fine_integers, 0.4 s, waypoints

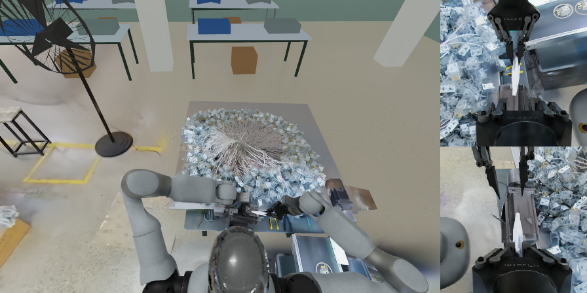R 386 -209 234, 24 48 -84, 97 -21 16, 12. L 384 -117 263, 17 -47 -86, -96 12 -26, 41. Camera -129 46 1280, 69 0 -72, 2 -100 2
38570,-20875,23350,-21516,-18255,-7606,1198,38353,-11692,26285,18349,-22131,7307,4138

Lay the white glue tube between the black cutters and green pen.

36475,-28162,20314,-23304,-14355,-9581,0,35307,-3014,29838,18393,-22108,7278,4180
